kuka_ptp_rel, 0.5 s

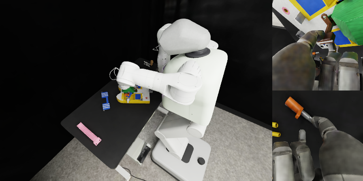R joints 115 -3 -96 109 6 -47 -27, 300 -341 45, -25 -18 -95, -58 81 0, 28, tips -46 -77 197, -44 -113 197, -24 -79 96, -4 -83 91, 16 -88 80. L joints 104 -11 -54 72 -76 -17 22, 409 -25 98, -22 -15 -96, 60 -80 -1, 16, tips -41 82 194, -41 104 193, -25 76 100, -5 79 94, 14 83 85. Camera -22 656 935, 36 -57 -74, -84 -54 0

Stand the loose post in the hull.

R: PTP_REL {A1 -3.39, A2 0.69, A3 -0.06, A4 -2.49, A5 0.19, A6 -0.28, A7 -1.02}
R: GRIP(17.9)
R: SET_thumb({thumb_x 2.4, thumb_y -3.9, thumb_z -1.7})
R: SET_index({index_x 1.2, index_y 3.5, index_z -1.2})
L: GRIP(16.2)
